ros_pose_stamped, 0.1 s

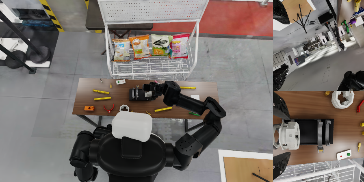R 449 -90 114, 22 36 -91, 97 0 23, 80. L 106 -54 68, -16 -99 3, -43 9 90, 95. Camera 4 -26 1327, 35 2 -94, 5 -100 -1
right_pose: {position: {x: 0.4488, y: -0.0901, z: 0.1136}, orientation: {x: -0.675, y: -0.706, z: -0.210, w: 0.046}}
right_gripper: {position: 0.0795}
left_pose: {position: {x: 0.1062, y: -0.0544, z: 0.0681}, orientation: {x: 0.665, y: -0.212, z: 0.107, w: 0.708}}
left_gripper: {position: 0.0951}

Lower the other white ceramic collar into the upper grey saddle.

right_pose: {position: {x: 0.4410, y: -0.1034, z: 0.1431}, orientation: {x: -0.684, y: -0.696, z: -0.214, w: 0.045}}
right_gripper: {position: 0.0797}
left_pose: {position: {x: 0.1195, y: -0.0192, z: 0.0725}, orientation: {x: 0.669, y: -0.251, z: 0.130, w: 0.688}}
left_gripper: {position: 0.0896}
